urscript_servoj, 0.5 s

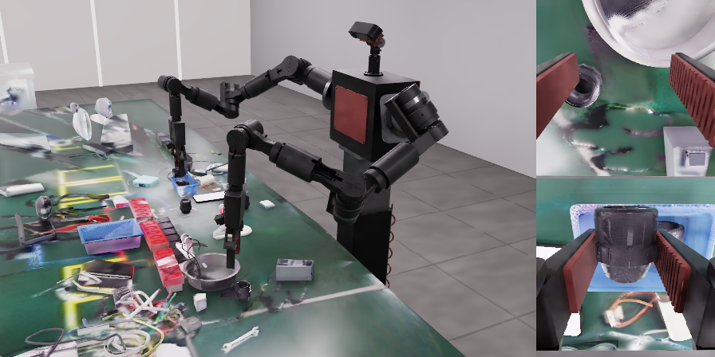R joints -61 49 104 -82 51 119 9, 552 -448 99, -1 1 -100, 11 -99 -1, 40. L joints 30 61 -62 -72 -60 104 -18, 559 353 103, 3 -8 -100, -46 -89 5, 67. Camera 931 1679 846, -32 -88 -34, -94 34 0
servoj([-1.0653, 0.8474, 1.8188, -1.4352, 0.8842, 2.0691, 0.1527]) # right
rq_move(135) # right
servoj([0.5165, 1.0707, -1.0877, -1.2639, -1.0477, 1.8171, -0.3219]) # left
rq_move(54) # left

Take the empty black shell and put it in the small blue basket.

rq_move(182) # right
servoj([0.5685, 1.0164, -1.0764, -1.2550, -1.0414, 1.8267, -0.2187]) # left
rq_move(53) # left
